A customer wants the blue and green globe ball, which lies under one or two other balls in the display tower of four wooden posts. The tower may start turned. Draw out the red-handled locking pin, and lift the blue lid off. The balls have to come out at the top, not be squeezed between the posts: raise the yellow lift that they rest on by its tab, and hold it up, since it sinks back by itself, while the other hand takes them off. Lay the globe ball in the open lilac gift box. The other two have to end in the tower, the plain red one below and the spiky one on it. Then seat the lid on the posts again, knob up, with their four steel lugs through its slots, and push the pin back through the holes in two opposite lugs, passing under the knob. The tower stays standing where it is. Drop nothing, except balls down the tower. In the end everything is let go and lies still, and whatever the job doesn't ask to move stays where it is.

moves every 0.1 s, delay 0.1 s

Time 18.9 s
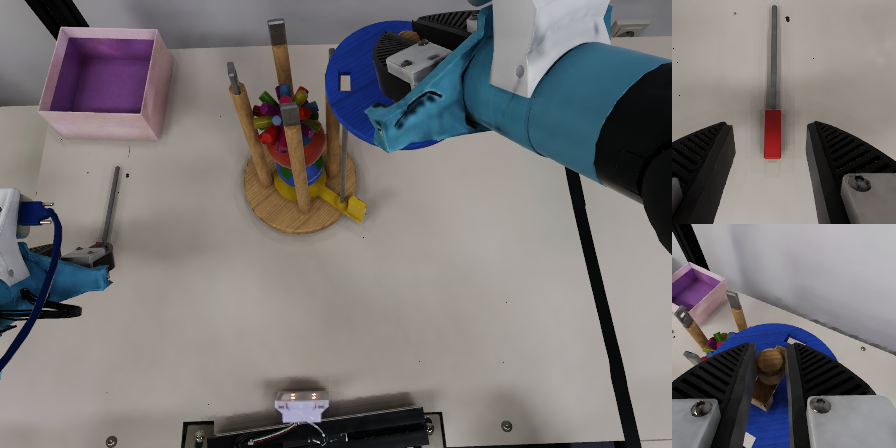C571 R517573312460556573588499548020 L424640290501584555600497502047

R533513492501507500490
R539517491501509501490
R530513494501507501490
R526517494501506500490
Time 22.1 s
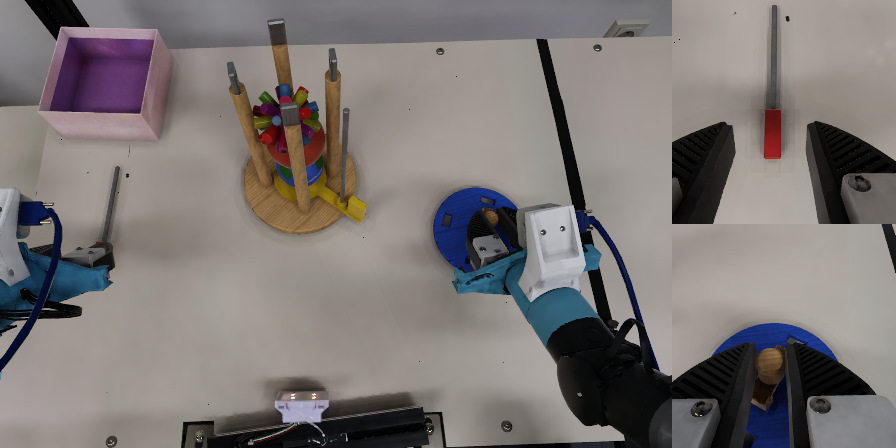C571 R552642303485555582598499518020 L424640290501584555600497502047

R504475491500501499540
R497468491499497496540
R491468491498493493522
R480480493495487490479
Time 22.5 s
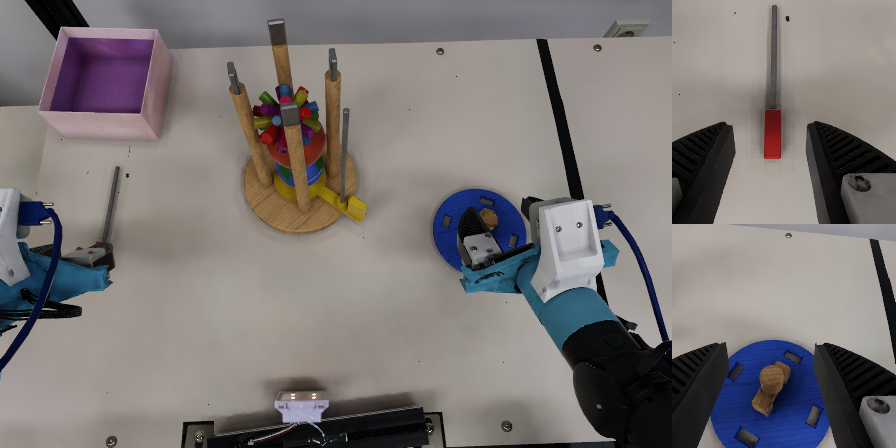C571 R551631302484553583598496521066 L424640290501584555600497502047

R472491494493483488474
R467501495490482488484
R466505496489481487500
R467510496488480488500
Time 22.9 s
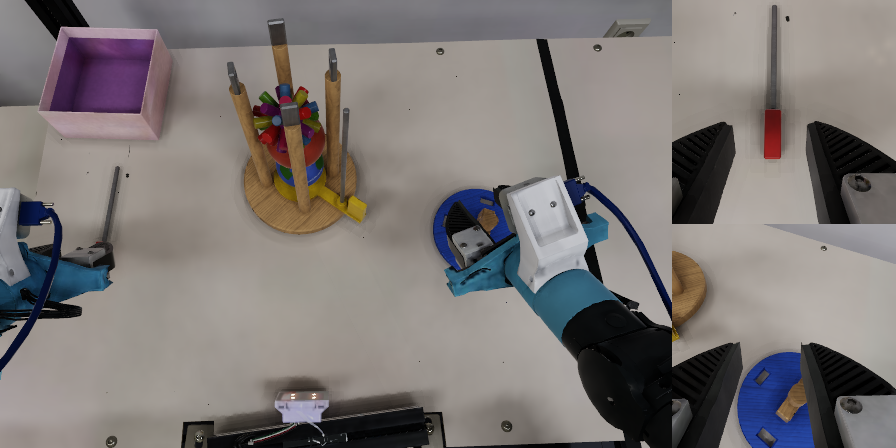C571 R540626302475561576591487540041 L424640290501584555600497502047

R468514496487480488500
R468516495487480492500
R468516494487480495500
R469515494488481499500
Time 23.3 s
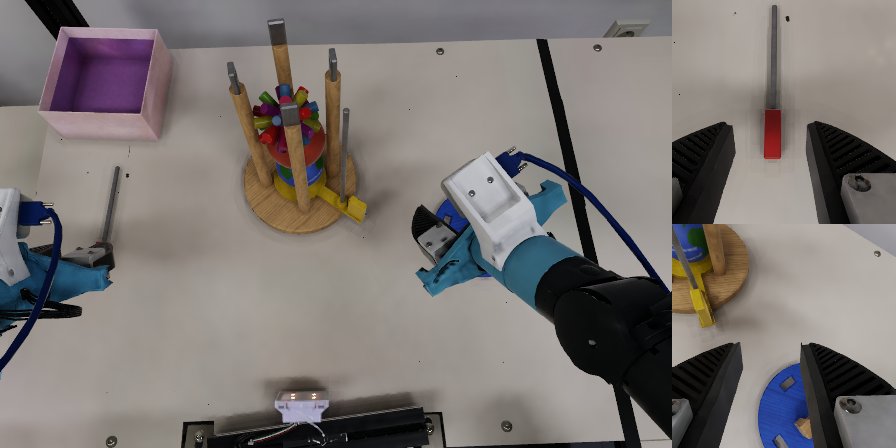C571 R530629302467572562578484561041 L424640290501584555600497502047

R473513494490483502500
R479511494492487503500
R484510495493490504500
R487509496494492504500
